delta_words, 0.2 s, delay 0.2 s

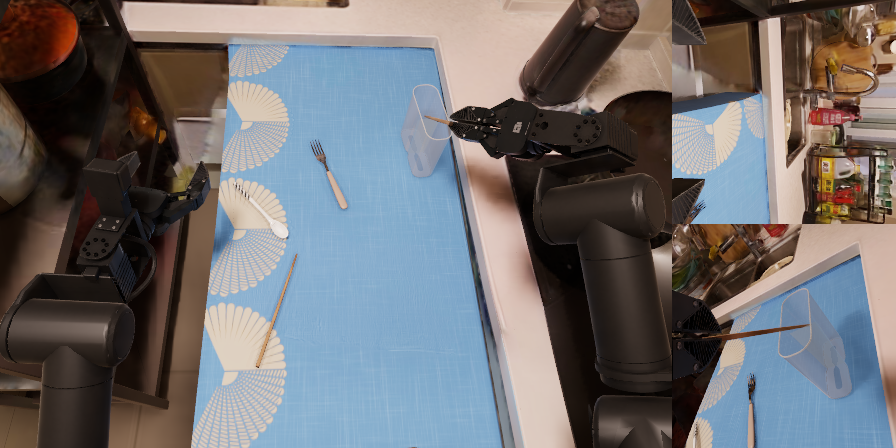R 251 584 484, -47 63 62, -25 58 -78, 5. L -228 639 437, 14 27 95, 99 -3 -14, 108. Camera 843, 7 89 44, 100 -7 0

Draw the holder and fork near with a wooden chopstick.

R right 8 up 2 near 8 tipnear 1 ccw 1 close 5
